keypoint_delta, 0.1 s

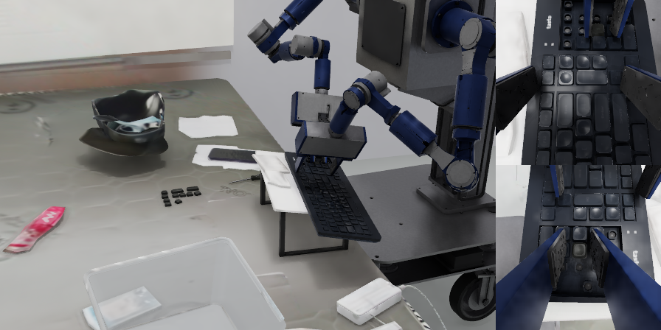R 189 762 1721, -6 84 -54, -98 -16 -14, 25. L 174 756 1649, -20 81 55, 98 15 14, 86. Camera 914, 0 41 91, 100 0 0

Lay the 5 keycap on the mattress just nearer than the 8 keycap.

R498502500496499500505500501 L498504498510498502500499506
